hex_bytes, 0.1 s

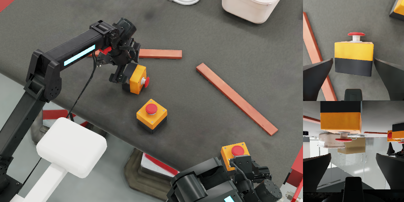R 248 1247 673, -9 30 95, -99 3 -10, 84. L -69 1273 1044, 31 94 14, -34 25 -91, 83. Camera 1350, 0 81 58, 100 0 0

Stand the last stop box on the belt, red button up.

8008008008008008000017FD80883A800800800002
